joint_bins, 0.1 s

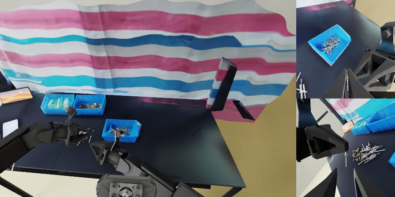R joints -19 5 59 -87 -63 -3 8, 369 184 97, 47 88 -8, 60 -39 -70, 27. L joints 32 -58 -54 89 84 -35 -30, 404 207 124, 26 -85 -47, -76 -48 44, 3. Camera 4 -29 883, 62 1 -79, 5 -100 3

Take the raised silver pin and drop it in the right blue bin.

128 128 128 128 128 128 128 72 128 128 128 128 128 128 128 0
